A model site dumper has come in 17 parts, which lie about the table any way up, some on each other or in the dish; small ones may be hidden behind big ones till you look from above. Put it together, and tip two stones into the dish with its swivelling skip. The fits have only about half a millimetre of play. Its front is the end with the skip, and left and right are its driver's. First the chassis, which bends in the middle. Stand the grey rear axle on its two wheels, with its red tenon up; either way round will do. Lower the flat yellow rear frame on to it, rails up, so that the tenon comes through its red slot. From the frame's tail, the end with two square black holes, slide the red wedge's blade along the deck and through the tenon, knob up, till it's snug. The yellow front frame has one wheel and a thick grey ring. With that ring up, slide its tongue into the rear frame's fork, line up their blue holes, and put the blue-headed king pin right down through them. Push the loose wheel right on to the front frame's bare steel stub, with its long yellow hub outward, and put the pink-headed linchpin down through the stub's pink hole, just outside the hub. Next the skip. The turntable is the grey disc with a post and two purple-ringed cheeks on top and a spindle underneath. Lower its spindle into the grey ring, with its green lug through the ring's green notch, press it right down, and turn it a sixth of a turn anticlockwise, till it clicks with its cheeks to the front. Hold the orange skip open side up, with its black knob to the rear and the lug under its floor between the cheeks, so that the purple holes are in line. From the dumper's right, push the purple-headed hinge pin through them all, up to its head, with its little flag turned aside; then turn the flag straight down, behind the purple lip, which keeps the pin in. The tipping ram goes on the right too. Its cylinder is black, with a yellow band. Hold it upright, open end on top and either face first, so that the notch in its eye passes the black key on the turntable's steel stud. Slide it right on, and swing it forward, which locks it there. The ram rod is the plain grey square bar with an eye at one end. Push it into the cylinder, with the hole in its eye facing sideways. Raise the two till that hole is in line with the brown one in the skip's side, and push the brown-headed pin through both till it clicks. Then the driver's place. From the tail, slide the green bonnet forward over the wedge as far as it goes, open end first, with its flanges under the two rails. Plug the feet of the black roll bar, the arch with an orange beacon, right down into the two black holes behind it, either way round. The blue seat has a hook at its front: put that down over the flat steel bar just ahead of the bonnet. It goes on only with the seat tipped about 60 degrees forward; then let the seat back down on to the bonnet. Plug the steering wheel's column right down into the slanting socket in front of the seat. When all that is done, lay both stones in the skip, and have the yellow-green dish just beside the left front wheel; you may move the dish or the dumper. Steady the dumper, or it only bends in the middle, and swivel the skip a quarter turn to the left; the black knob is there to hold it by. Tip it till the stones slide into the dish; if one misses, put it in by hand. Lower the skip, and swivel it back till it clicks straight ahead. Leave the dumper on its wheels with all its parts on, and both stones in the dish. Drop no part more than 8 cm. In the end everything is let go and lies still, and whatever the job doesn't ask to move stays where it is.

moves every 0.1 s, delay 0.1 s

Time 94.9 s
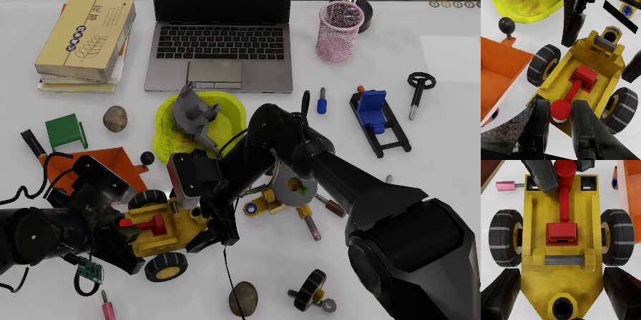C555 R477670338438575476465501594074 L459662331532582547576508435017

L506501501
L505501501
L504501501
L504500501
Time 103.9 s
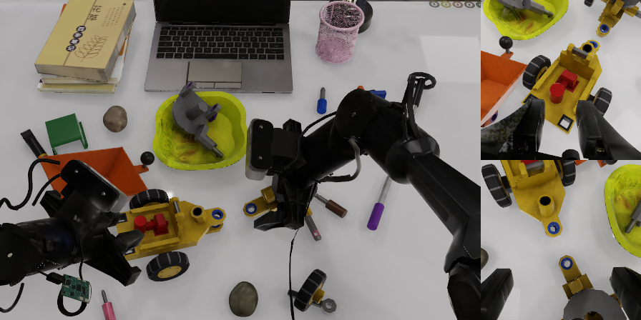C555 R508656343447584507506495600089 L461654327539576552574508433027

R533505524514521495500
R528507524513518496500
R524509524512515496500
R521509524512512496500
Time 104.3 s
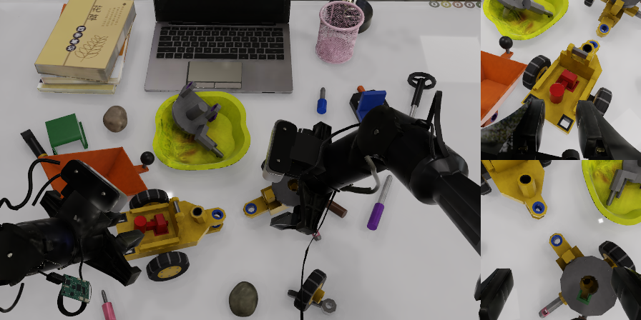C555 R516656344452585520521489597089 L461654327539576552574508433027

R519510523511511496500
R518509523511510496500
R518508523511510496500
R515506523510509497500
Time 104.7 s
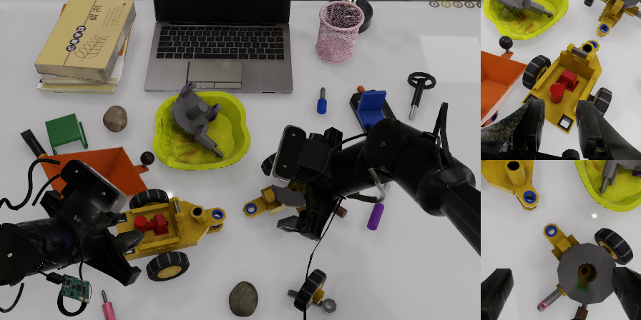C555 R519658344454585525527486595089 L461654327539576552574508433027

R515506523510509497500
R516507522510509496500
R515506522510508497500
R513504522510507497500
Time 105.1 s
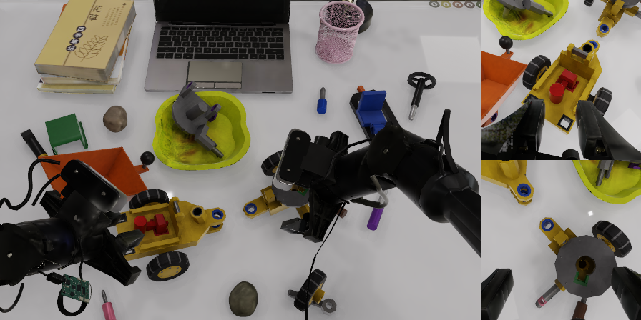C555 R521660344456585528530485594089 L461654327539576552574508433027

R511502522509506497500
R510502522509506497500
R510502522509506497500
R510502522509505497500
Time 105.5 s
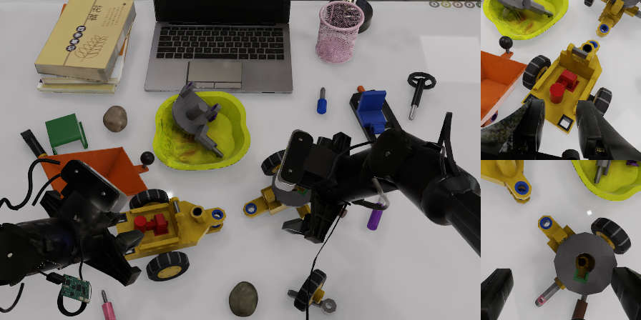C555 R522660344456585529531484594089 L461654327539576552574508433027

R509502520508505497500
R507503517507504497500
R506503513505503498500
R504502509504502498500
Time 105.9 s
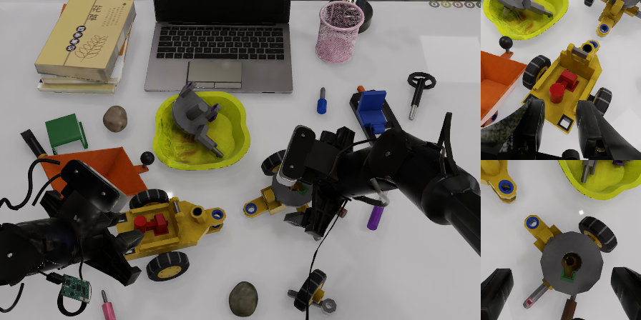C555 R523660348458584535534479592089 L461654327539576552574508433027

R502500505
R501500503
hold
hold
